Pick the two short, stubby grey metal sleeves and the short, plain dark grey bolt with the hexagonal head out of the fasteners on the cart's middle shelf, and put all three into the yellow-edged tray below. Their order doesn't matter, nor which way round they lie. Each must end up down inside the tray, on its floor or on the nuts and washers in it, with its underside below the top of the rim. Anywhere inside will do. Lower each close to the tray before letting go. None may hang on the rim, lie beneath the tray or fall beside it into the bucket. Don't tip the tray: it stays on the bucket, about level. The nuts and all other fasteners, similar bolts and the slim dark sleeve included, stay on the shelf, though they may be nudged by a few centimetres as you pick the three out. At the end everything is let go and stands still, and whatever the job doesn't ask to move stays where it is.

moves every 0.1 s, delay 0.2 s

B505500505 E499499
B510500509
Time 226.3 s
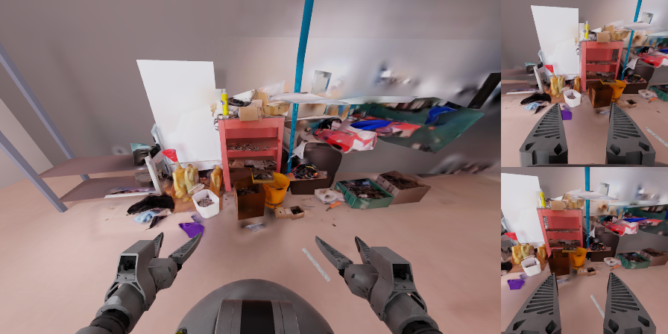C530 R572611327504537593600497497119e548560167 L441612331501537593600499499119e437558169 E500530

B515500513
B519499515
B521499516
B522499516
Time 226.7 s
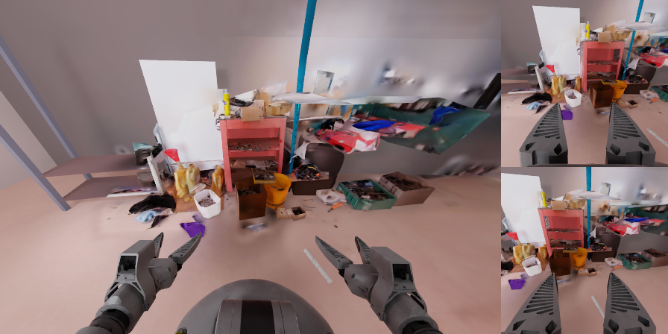C530 R571611328503537593600497498119e548560168 L441612331500537593600499500119e437558169 E500530

B522499516
B522499516
B522499516
B522499516
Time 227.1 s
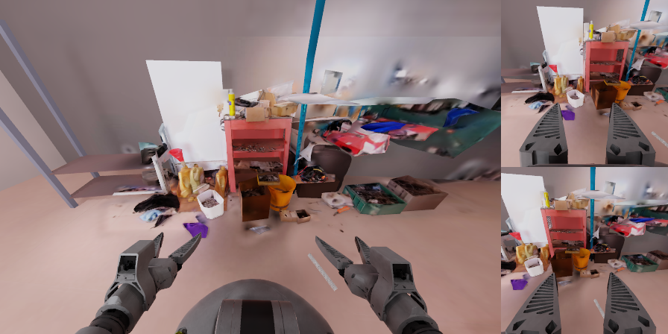C531 R573614326502537593600497499119e551562166 L442615328500537593600499501119e440560166 E500530

B522499516
B522499516
B522499515
B522500515
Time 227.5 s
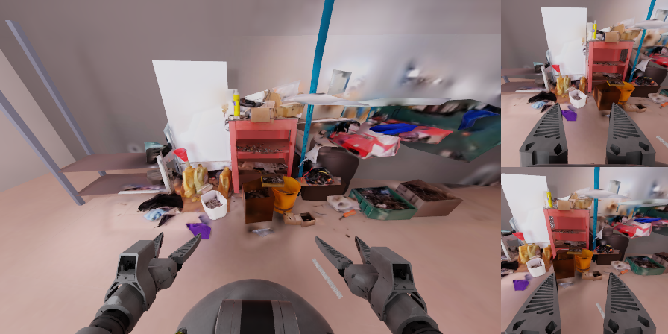C530 R571610327503537593600497498119e549559167 L441611330500537593600499500119e438557168 E500530

B522500515
B522500516
B522500516
B522500516
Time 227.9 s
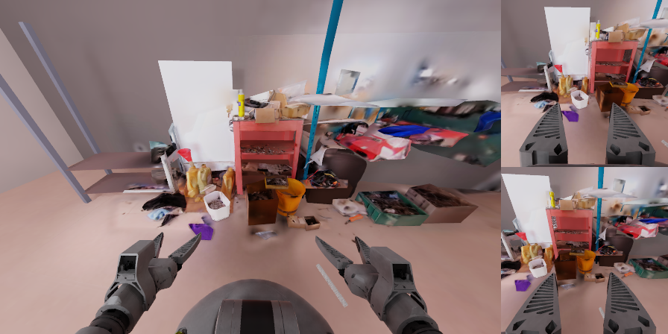C530 R572615327503537593600497498119e549563167 L441616330500537593600499500119e438562168 E500530

B522501516
B522501516
B522501516
B522501516
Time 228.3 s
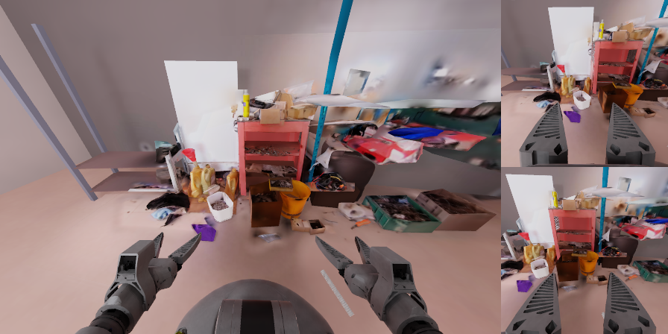C530 R567611325503537593600497498119e544560165 L437612328500537593600499500119e433558165 E500530

B522501516
B522500516
B522500516
B522500515
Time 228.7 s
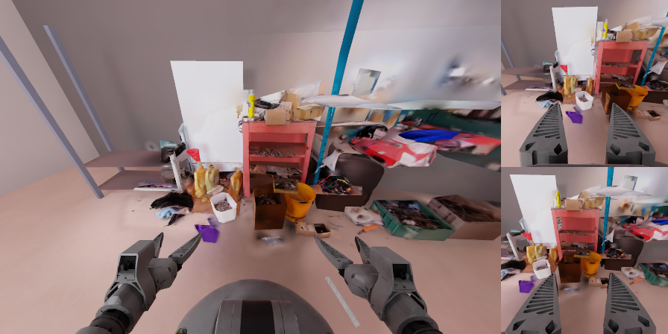C530 R572611325503537593600497498119e549559164 L441612327500537593600499500119e438558165 E500530

B522501515
B522501516
B522501516
B522501516
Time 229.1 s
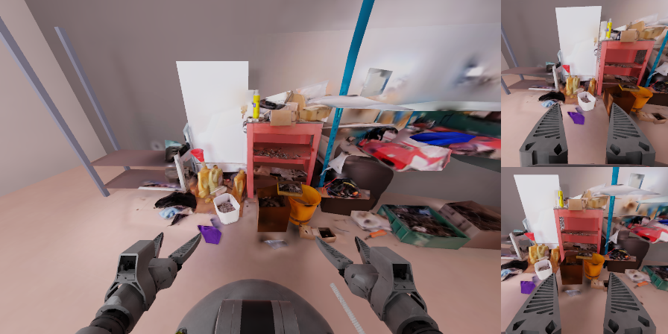C530 R570613329502537593600497499119e549561169 L440614331499537593600499501119e437559168 E500530

B522500516
B523500516
B523500516
B523500516
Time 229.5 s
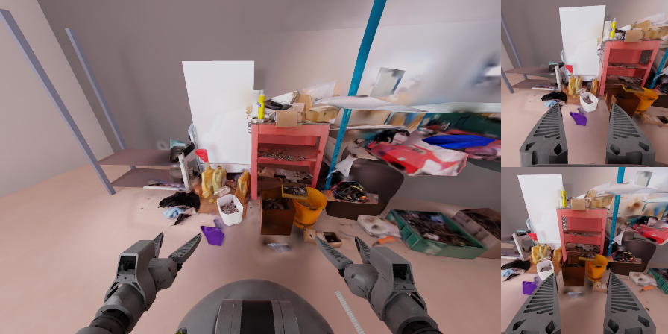C530 R575610326503537593600497498119e551558166 L445611330501537593600499500119e440557167 E500530

B523501515
B522501515
B522501516
B522500516
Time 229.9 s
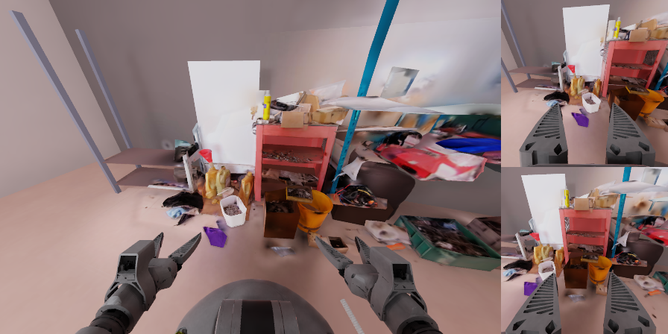C530 R574611328503537593600497498119e551560167 L443613330500537593600499500119e440558168 E500530

B522500516
B522500516
B522500516
B522500515
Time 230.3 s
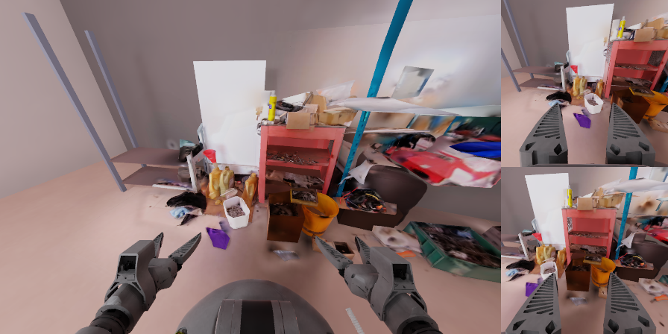C530 R573612324504537593600497497119e548561164 L442614328501537593600499499119e436559165 E500530

B522501515
B522501516
B523501516
B523500516
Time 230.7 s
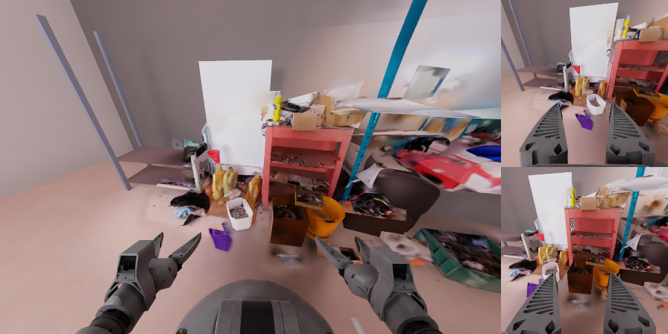C530 R577610330503537593600497498119e554559170 L446612332500537593600499500119e443557170 E500530

B523500516
B522500516
B522500516
B522500515
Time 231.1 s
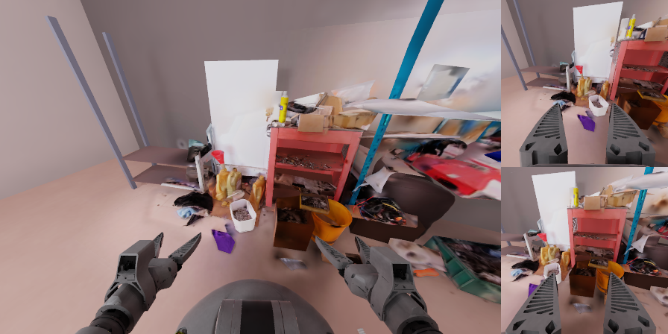C530 R571613328502537593600497499119e549561168 L440614330500537593600499501119e438559168 E500530

B522500515
B522500516
B523500516
B523500516
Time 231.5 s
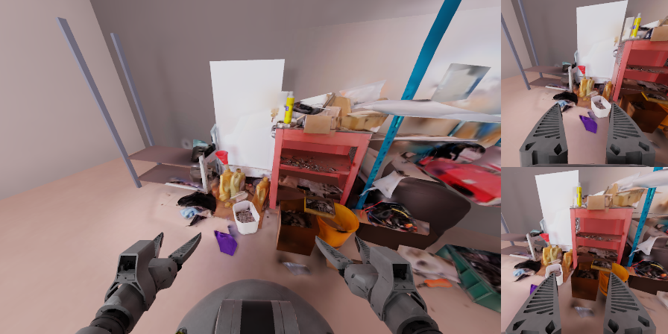C531 R574612327502537593600497499119e552561167 L443614329500537593600499501119e441559167 E500530

B523500516
B522500516
B522500516
B522500516
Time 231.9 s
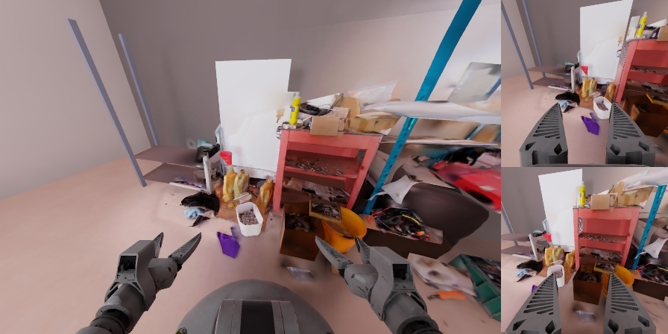C530 R573612329502537593600497499119e552560168 L442613330499537593600499501119e440558168 E500530

B522500515
B522500515
B523500515
B523500516
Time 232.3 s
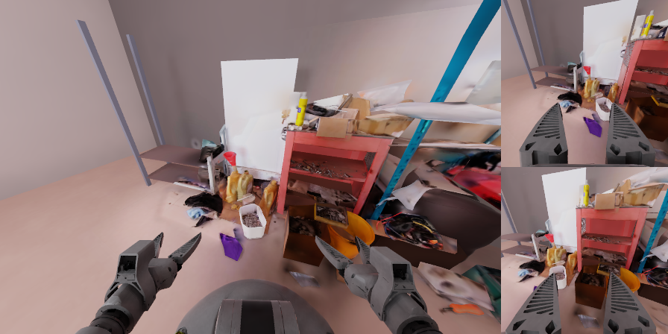C531 R573613330502537593600497499119e550562169 L442615332500537593600499501119e439560170 E500530

B523500516
B523500516
B522500516
B522500516
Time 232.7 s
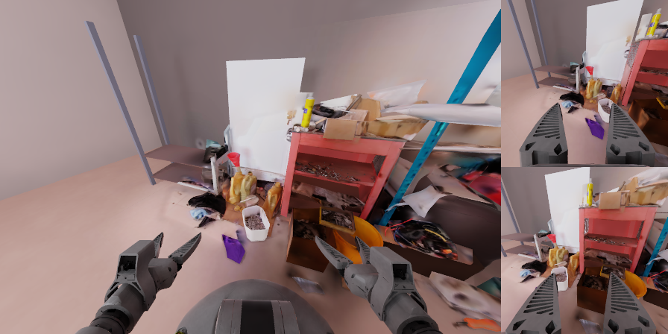C530 R572610325503537593600497498119e549558165 L441611328500537593600499500119e438557166 E500530

B522500516
B522500516
B522500516
B523500516
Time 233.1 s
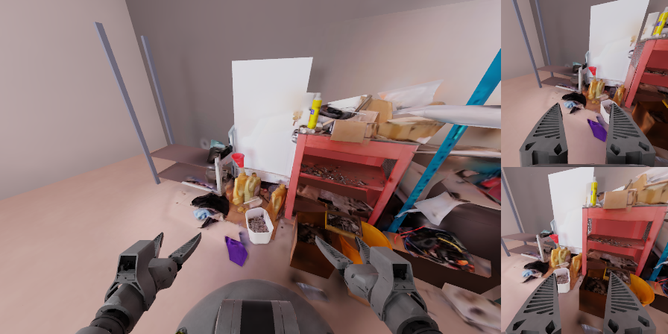C530 R575613329503537593600497498119e552562169 L445615332501537593600499500119e441560170 E500530

B523500515
B523500515
B523500515
B522500516
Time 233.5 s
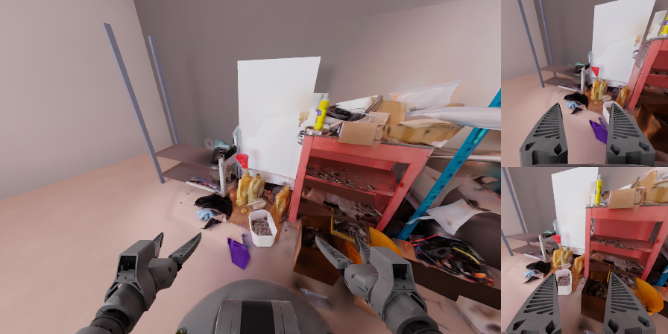C530 R576613322502537593600497499119e553562162 L445615324500537593600499501119e442560162 E500530

B522500516
B522500516
B522500516
B522500516
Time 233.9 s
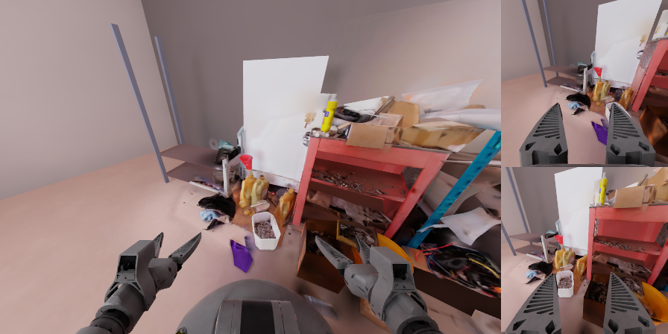C530 R573612327503537593600497498119e550561167 L442614330500537593600499500119e439559168 E500530

B523500516
B523500516
B523500515
B523500515
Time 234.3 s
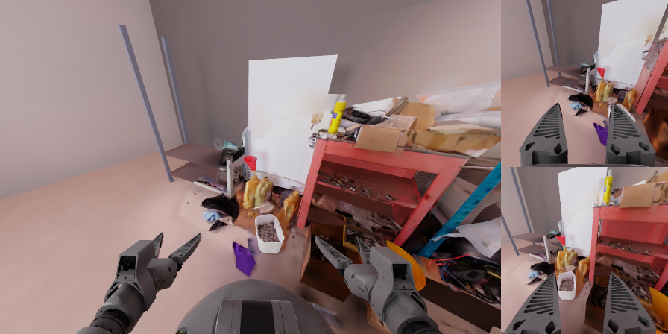C530 R572608327503537593600497498119e548557167 L441609330501537593600499500119e437555168 E500530

B522500515
B522500516
B522499516
B522499516
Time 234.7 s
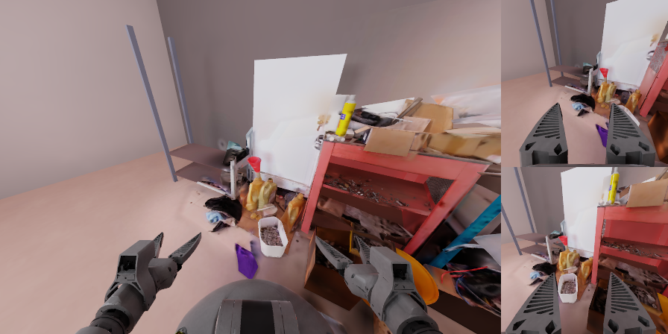C530 R572611325503537593600497497119e548560165 L442613329501537593600499499119e437558167 E500530

B522499516
B523500516
B523500516
B523500515
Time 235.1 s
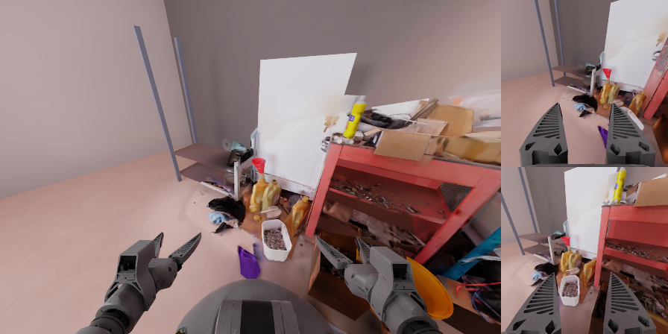C531 R571614328502537593600497499119e550562168 L440615330499537593600499501119e439561167 E500530

B523500516
B522499516
B522499516
B522499516
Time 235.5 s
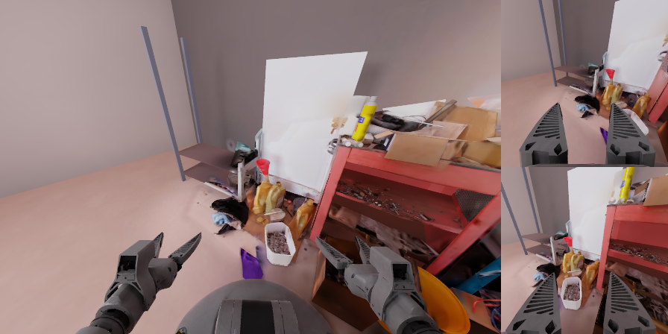C530 R568614326504537593600497497119e543563166 L437616330501537593600499499119e432561168 E500530

B522499516
B518500511
B513500506
B508500503
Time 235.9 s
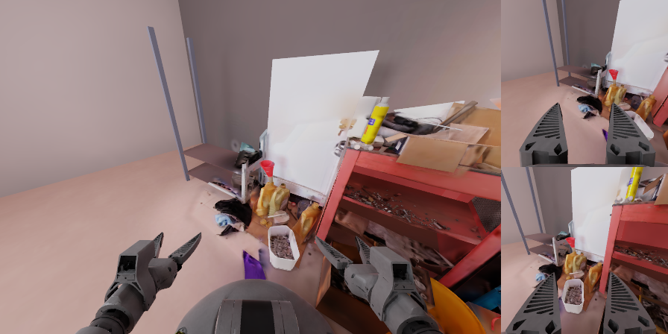C530 R572611326502537593600497499119e550560165 L441613328499537593600499501119e439558165 E500530

hold
hold
hold
hold
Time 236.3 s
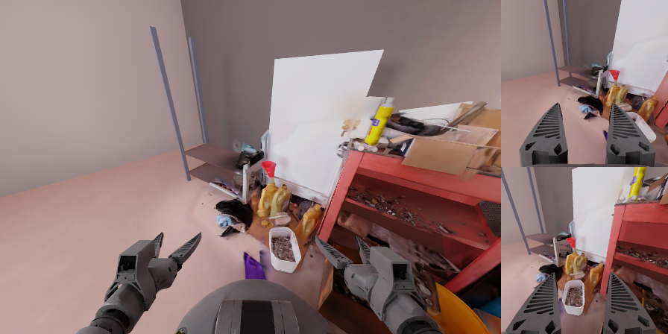C531 R573611326503537593600497498119e550561166 L442613329500537593600499500119e438558166 E500530

R508501505499501500460
R516503510499502500460
R523502517499504501460
R528502521498504502461
R523500519499503502471
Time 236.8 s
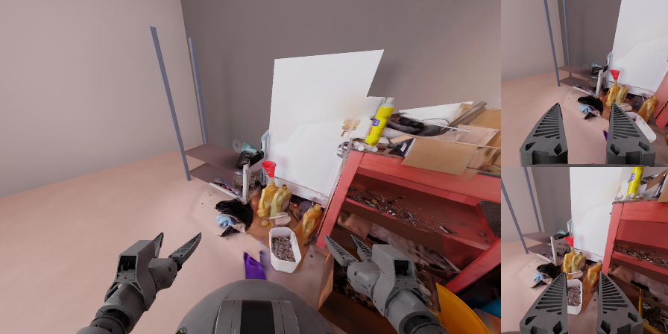C531 R579614328506539592600497495065e551567169 L442613329500537593600499500119e438558166 E500530

R522499520500504501495e511535524
R527501521499504501500e514538529
R530502522498504501500
R516500516
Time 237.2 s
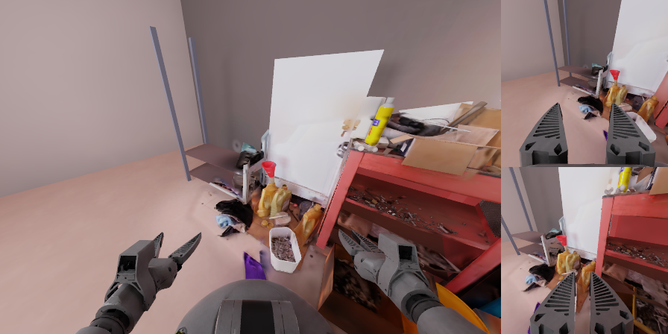C531 R591615335511542590599498489035e553581178 L442613329500537593600499500119e438558166 E500530

R515499516499502501500
R525502518498504501500
R529501523499504501500
R517499516
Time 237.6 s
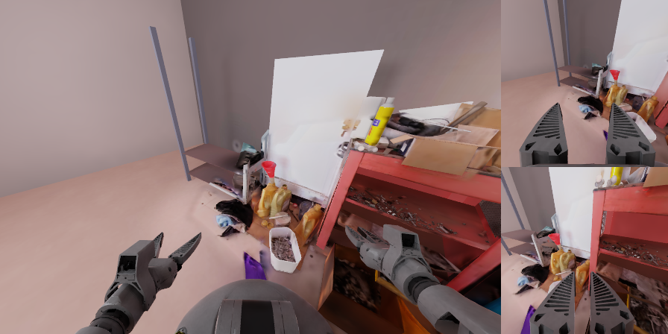C531 R600617340514545588599499484035e557592189 L442613329500537593600499500119e438558166 E500530

R516499516499502501500
R524502518498504501500
R530501523498504501500
R518499516e516511525
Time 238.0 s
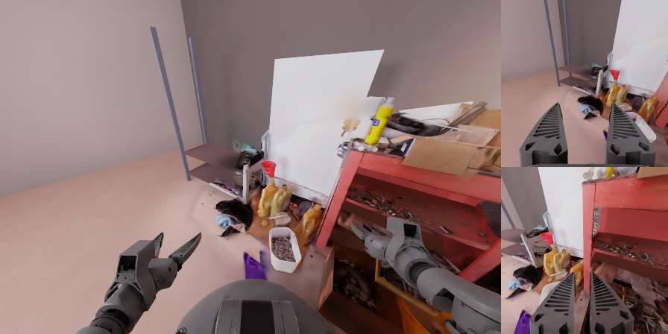C531 R610618346518548586598499480035e562600202 L442613329500537593600499500119e438558166 E500530

R517498517500502500500e516508523
R526501518499504500500
R531502521498505501500
R518499515
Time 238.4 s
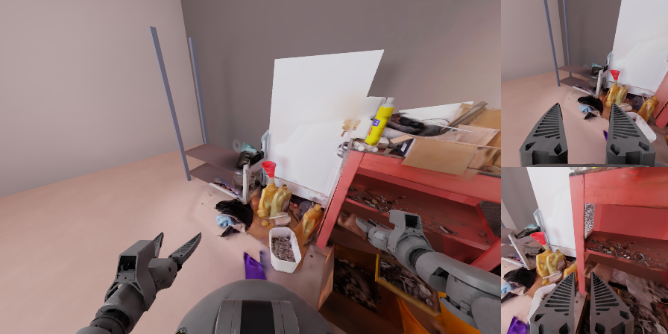C531 R620620352522550584597499475035e568605214 L442613329500537593600499500119e438558166 E500530

R518498516499502501500
R526501518498504501500e520502529
R531500522498505500500e522501532
R520498514
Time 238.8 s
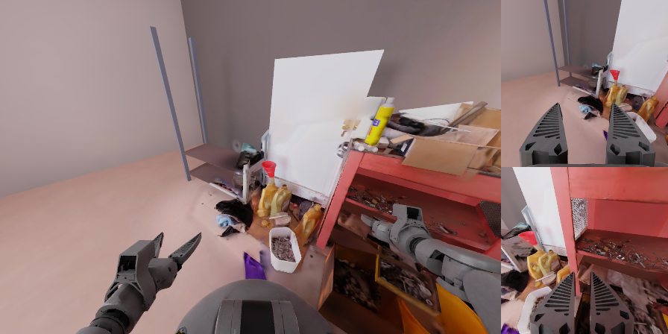C531 R629621358525553581595501470035e574607225 L442613329500537593600499500119e438558166 E500530

R519498514500502500500
R526502518499503501500
R531501522498504501500
R520498514499503501500
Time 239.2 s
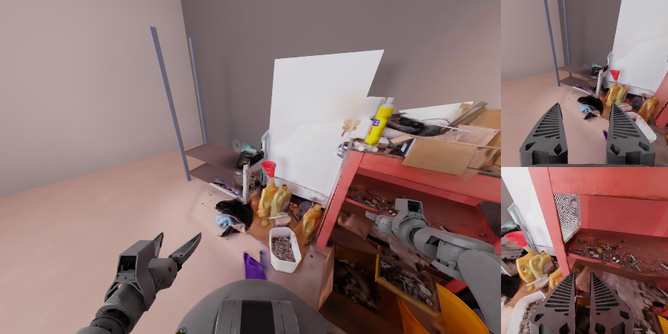C531 R639623364529555579594500466035e580607234 L442613329500537593600499500119e438558166 E500530

R521498515499503500500
R527502517498504500500e520493521
R526500519498504500500e521491520
R518499520
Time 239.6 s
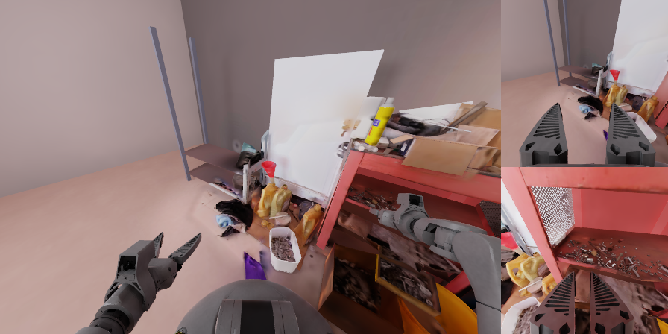C531 R648625369531558576592500461035e585606243 L442613329500537593600499500119e438558166 E500530

R511499520
R508500517
R507499514
R505498510
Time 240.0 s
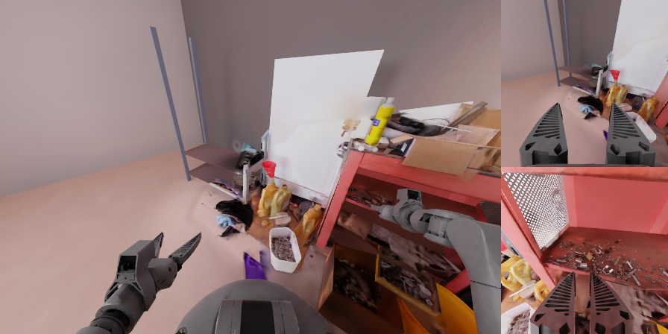C531 R654626376533558574592500460035e590604249 L442613329500537593600499500119e438558166 E500530

R504498509e510496501
R504499508e511495499
R504500506
R502502505
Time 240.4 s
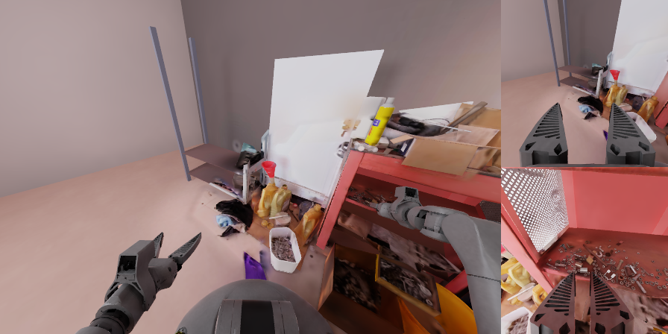C531 R656626379533558575592500460035e593602250 L442613329500537593600499500119e438558166 E500530

R501501506
R501498508
R501498508e509496500
R501497505e508496499
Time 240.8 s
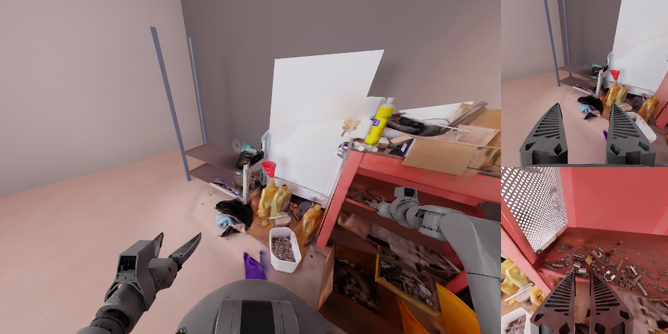C531 R656628380533558574592500460035e594602250 L442613329500537593600499500119e438558166 E500530

R503498501
hold
hold
hold
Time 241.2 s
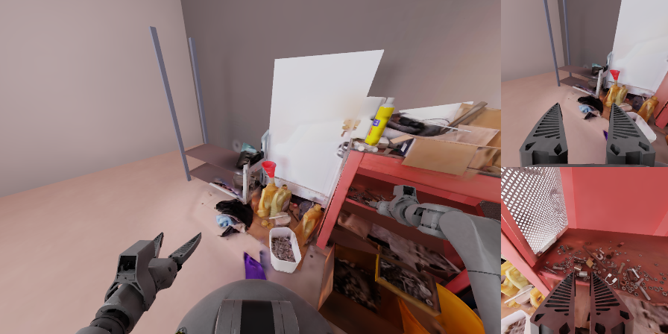C531 R657627382533558575592500460035e596601251 L442613329500537593600499500119e438558166 E500530

hold
R502503506500502500500
R504506511500503500500
R504502510
R504501507
R504503507
R503501506500501499500
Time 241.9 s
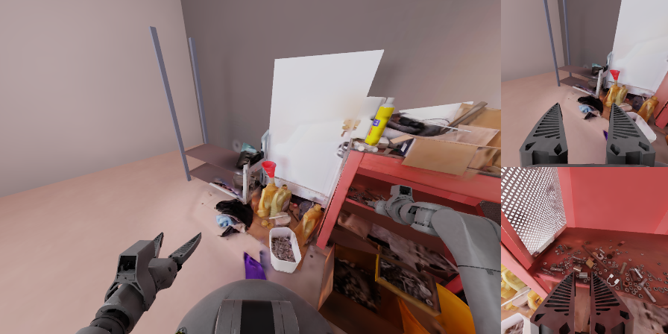C531 R658630384534558574591500458035e595601253 L442613329500537593600499500119e438558166 E500530

R502500505
R503502504e506497498
R503503504e507497497
R503502502
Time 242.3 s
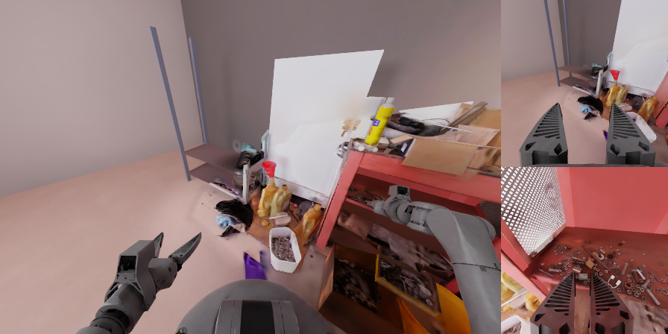C531 R658631387535558574590500457035e595601254 L442613329500537593600499500119e438558166 E500530

R501503502
R500504503
R500504504
R500501503
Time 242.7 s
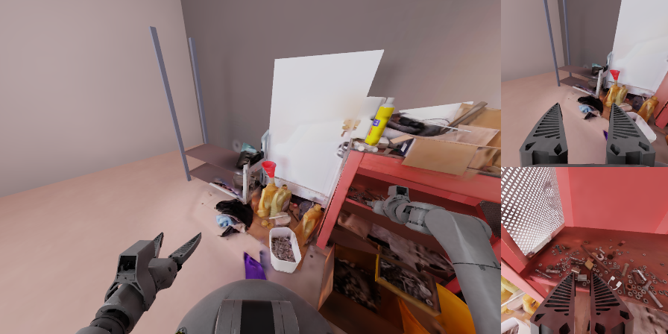C531 R659633387536558573590499457035e597600254 L442613329500537593600499500119e438558166 E500530

R500498502501500500475
R500498502501500500475
R500499502500500500491
R500499501500500500492
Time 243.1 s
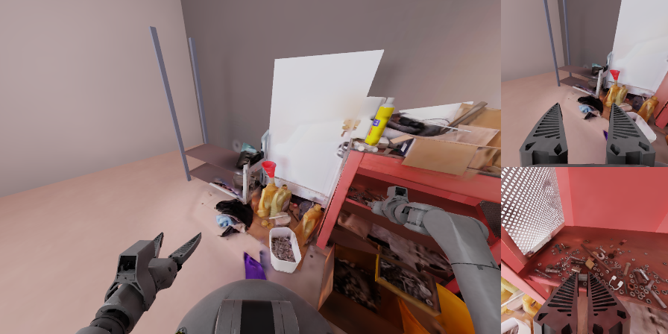C531 R659633388535558573590500457019e597600254 L442613329500537593600499500119e438558166 E500530

R500499501500500500492
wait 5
R498492495
R497484490
R497486478
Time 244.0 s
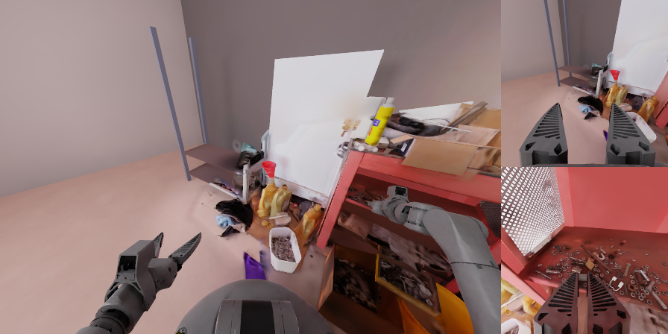C531 R659631387536558573590499457020e597600253 L442613329500537593600499500119e438558166 E500530

R496493467
R497500475
R497504474e505500473
R499502467e506500464
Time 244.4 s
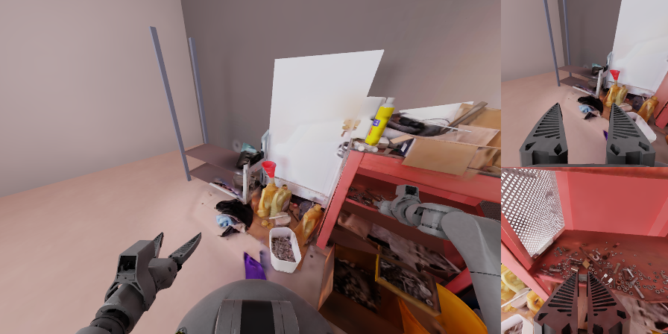C531 R658626379536557574590499457020e597601247 L442613329500537593600499500119e438558166 E500530

R502502460
R499503473
R500516479499501501490
R504525477499502501490
